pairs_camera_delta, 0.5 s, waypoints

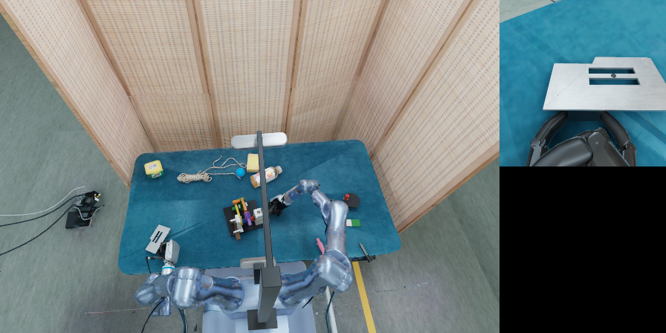R 76 243 1439, -90 41 -14, -16 -2 99, 28, tips -31 99 111, -51 120 134, -52 87 95, -55 85 65, -70 83 53. L -432 399 1409, -59 19 78, 40 -77 49, 34, tips 22 99 118, 45 122 139, 38 76 82, 48 74 63, 62 70 51. Camera 1406, -1 -54 -84

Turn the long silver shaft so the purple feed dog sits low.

R: position x=+1 y=+0 z=+1 rotation rx=+0.1 ry=+0.2 rz=-0.1 grip=-23 thumb thumb_x=+4 thumb_y=+2 thumb_z=-8 index index_x=+2 index_y=-11 index_z=-5 | L: position x=+0 y=+0 z=+0 rotation rx=+0.0 ry=+0.0 rz=-0.1 grip=-34 thumb thumb_x=+0 thumb_y=+0 thumb_z=+0 index index_x=+0 index_y=+0 index_z=+0 little little_x=+0 little_y=+0 little_z=+0
